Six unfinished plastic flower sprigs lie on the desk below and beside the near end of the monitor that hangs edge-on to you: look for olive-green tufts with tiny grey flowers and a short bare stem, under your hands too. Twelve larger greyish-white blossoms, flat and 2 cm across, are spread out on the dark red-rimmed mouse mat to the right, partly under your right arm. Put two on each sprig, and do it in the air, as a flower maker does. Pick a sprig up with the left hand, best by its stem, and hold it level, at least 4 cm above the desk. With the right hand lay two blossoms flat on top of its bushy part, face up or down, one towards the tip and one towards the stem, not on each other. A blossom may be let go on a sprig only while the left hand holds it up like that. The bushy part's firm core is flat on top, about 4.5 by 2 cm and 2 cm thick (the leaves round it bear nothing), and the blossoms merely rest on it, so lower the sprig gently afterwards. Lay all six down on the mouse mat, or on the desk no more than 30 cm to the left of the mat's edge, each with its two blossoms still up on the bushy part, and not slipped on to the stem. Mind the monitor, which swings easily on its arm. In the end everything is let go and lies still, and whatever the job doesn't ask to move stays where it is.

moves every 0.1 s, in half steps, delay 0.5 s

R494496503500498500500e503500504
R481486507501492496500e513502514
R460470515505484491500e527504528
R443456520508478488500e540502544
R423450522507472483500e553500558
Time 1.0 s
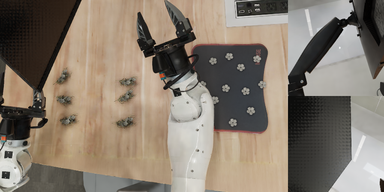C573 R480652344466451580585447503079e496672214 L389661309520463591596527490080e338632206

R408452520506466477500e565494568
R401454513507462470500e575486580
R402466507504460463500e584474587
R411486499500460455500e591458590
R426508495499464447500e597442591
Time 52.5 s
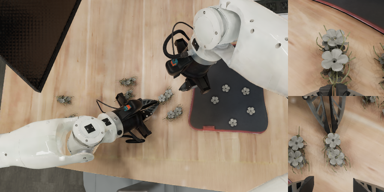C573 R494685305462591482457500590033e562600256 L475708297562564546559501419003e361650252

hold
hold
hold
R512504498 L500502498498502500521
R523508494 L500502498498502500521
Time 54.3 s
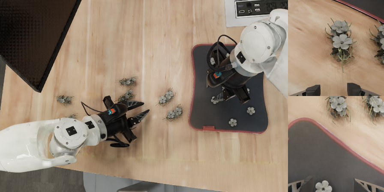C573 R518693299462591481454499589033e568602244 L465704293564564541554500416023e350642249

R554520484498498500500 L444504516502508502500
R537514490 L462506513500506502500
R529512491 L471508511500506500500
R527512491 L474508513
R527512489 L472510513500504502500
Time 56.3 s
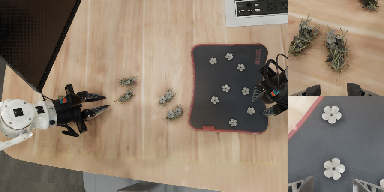C573 R548703291463591479451500587033e570604236 L436704298571564529538500407023e335622239

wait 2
R493506497 L509506503
R489514496 L517514505
R484524493 L526522508
R482528489 L530530509
R484522491 L523524506
R489514494 L514516502
R493510497 L509512503
R495508497 L508510501
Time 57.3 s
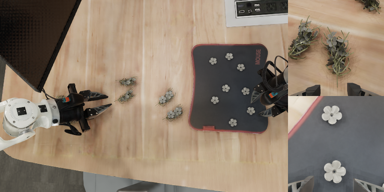C573 R547706291463591479451500587033e570604237 L438705299571564529537501407023e336624241

R498504498500500498466 L504508499498500500477
R498502498500500498466 L502504498498500500477
R496502501500500500480 L499502496498500500489
R500500500500502500482 L499502496
R500500500500502500482
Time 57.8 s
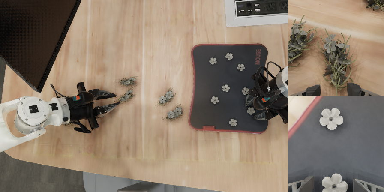C573 R544710289463590479451500587033e569605238 L443709301571564529537501407023e340629244

R500500500500502500482
R500486500 L500490498
R500474500 L500478498
R486454511 L518470499502490500498
R469440518 L538468499502482500498
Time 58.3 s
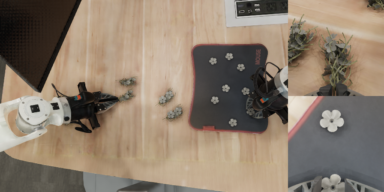C573 R544710289463591479450500587019e569605238 L443710301571564529537500407003e340629245

R450452525 L561476487500478498498
R440470529 L567486488502476498498
R436480527 L566482497500474498498
R438480527 L562474507500470498498
R438480527 L560458520502470498498
R436480527 L555454523500472498498
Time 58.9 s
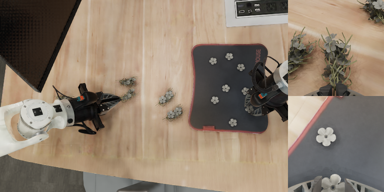C573 R540702290464591479451501587019e570603236 L447705300567565535546500411003e341631245

R436480527 L541460523502478498498
R436480527 L529472517502484498498
R436478529 L514488508500492498498
R436478529 L505494503
R438480527
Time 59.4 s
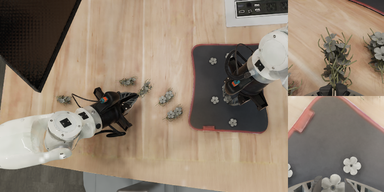C573 R525697296464591479451501587019e568603242 L462700302556565551567501426003e351643249

R438480527
R438480527
R438480529
R438480529
R444482526
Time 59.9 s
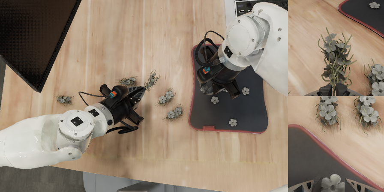C573 R509693303464591479451501587019e564602252 L467695305552564556574500432003e358649251

R463486519
R472488515
R472488515
R470488513
R476490512
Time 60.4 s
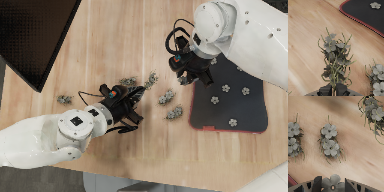C573 R494689309463591479451501587019e559602262 L467695305551564557574500433003e358649251

R480492512
R489492508
R491494506
R489494506
R487492506
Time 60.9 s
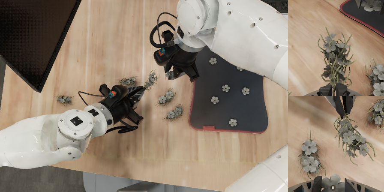C573 R486687312464591479451501587019e555601267 L467695305551564557574500433003e358649251

R489492506
R489494506
R489494506
R493494505
R496496503
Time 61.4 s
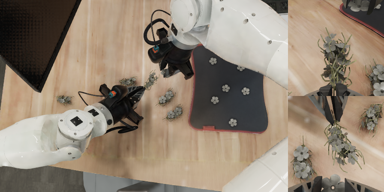C573 R483686314464591479451501587019e553601269 L467695305551564557574500433003e358649251

R498496502
R498496500
R498496500
R498496502
hold
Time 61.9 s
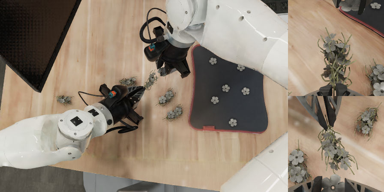C573 R482685315463591479451500587019e552601270 L467695305551564557574500433003e358649251

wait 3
R489504494
R478506490
R467514483
R464522482
R477522486
R493520493
R501514496
R502508498
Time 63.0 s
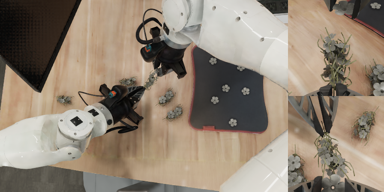C573 R479686314463591480451500587019e551601271 L467695305551564557574500433003e358649251

R502504498500498500516
R502504498500498500516
R502504498500500500513
R502504498
hold
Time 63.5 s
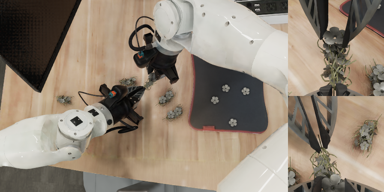C573 R475689312463591479451500587019e550603273 L467695305551564557574500433003e358649251

hold
hold
hold
hold
R502486500
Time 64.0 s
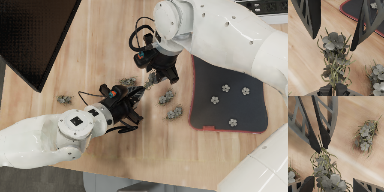C573 R475690312463590479451500587033e550603272 L467695305551564557574500433003e358649251

R504472499
R528472495
R551480489
R564496485
R564504483
R564516483
R560524485
R560530483
R562532483
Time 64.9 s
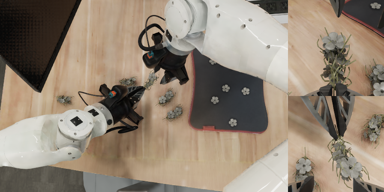C573 R482686310463590479451500587033e555601267 L467695305551564557574500433003e358649251

R562530483
R560530483
R560530483
R556528486
R537518492
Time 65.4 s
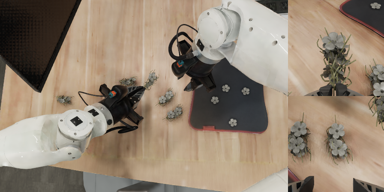C573 R498691306463590479450500587033e561602258 L467695305551564557574500433003e358649251

R529514493
R529514493
R531516493
R524512496
R518508497
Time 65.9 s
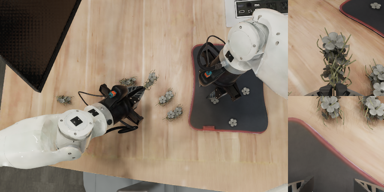C573 R513698302463590479451500587033e565604251 L467695305551564557574500433003e358649251

R516508497
R514508498
R514506498
R514506498
R512506498
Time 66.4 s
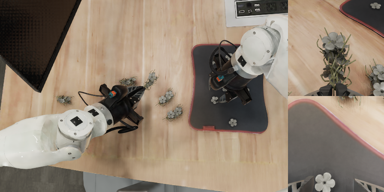C573 R519701300463590479451500587033e566604248 L467695305551564557574500433003e358649251

R508504499
hold
hold
hold
hold
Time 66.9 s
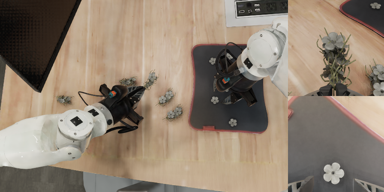C573 R522703299463590479451500587033e566604247 L467695305551564557574500433003e358649251

R496506499
R491514495
R486524492
R480530491
R484524493
R491514493
R494508499
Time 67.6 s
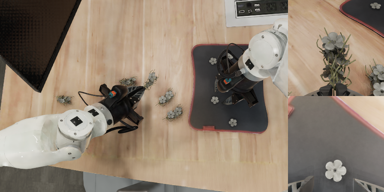C573 R523704299463590480451499587033e566605247 L467695305551564557574500433003e358649251

R494508499
R496504499500500498466
R498502498500500498466
R498500500500498500480
R498500500500498500482
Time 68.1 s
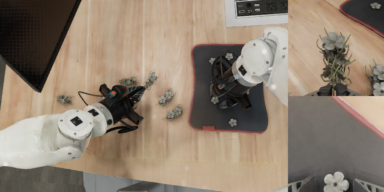C573 R520709298463590479451500587033e565606249 L467695305551564557574500433003e358649251

R498500500500500500482
R498498500500500500482
R500488500
R500476500
R489454508
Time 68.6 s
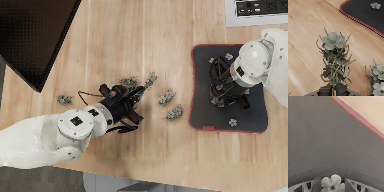C573 R519710297463591479451500587019e565606250 L467695305551564557574500433003e358649251

R476438514
R459446523
R450462527
R444472526
R446472528
R446474526
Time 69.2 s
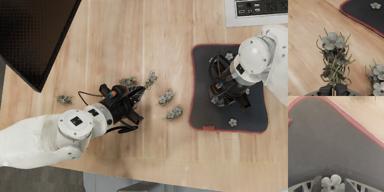C573 R518704297464591478450501587019e566605249 L467695305551564557574500433003e358649251

R446474528
R444472526
R446472528
R446474528
R452476527
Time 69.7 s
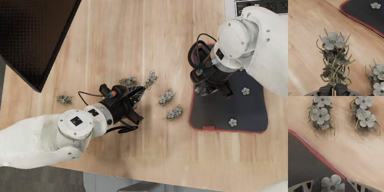C573 R506696303464591479451501587019e563603254 L467695305551564557574500433003e358649251

R469482518
R476484514
R476486512
R474486515
R480488512
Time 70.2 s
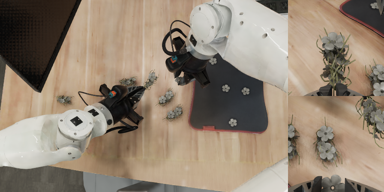C573 R492690309464591479450501587019e558602263 L467695305551564557574500433003e358649251

R483490509
R489492508
R491492508
R489492508
R485490509
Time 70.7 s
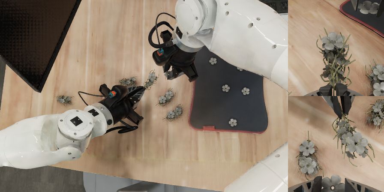C573 R486687313464591479450500587019e554602267 L467695305551564557574500433003e358649251

R487492506
R491494506
R496496503
R498496502
R498496502
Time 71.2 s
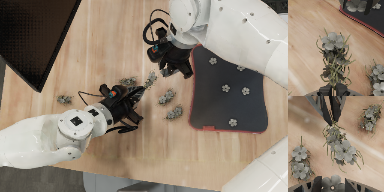C573 R483686314464591479450500587019e553601269 L467695305551564557574500433003e358649251

R498496502
R498496502
hold
hold
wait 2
R491502493
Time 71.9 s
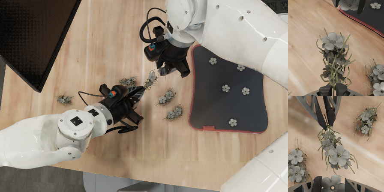C573 R482685315464591479450500587019e552601270 L467695305551564557574500433003e358649251

R480502487
R463506474
R454508467
R456514467
R463518472
R479520483
R492518491
R501512496
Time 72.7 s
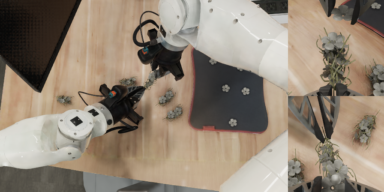C573 R477686312464591480451500587019e551601271 L467695305551564557574500433003e358649251

R502506498
R502504498500500500515
R502504498500500500515
R500504498500500500513
R502504498
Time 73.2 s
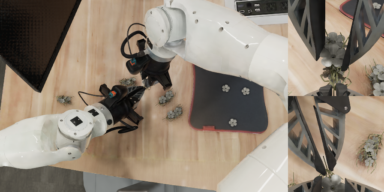C573 R470689308463591479451500587019e550603273 L467695305551564557574500433003e358649251

hold
hold
hold
hold
hold
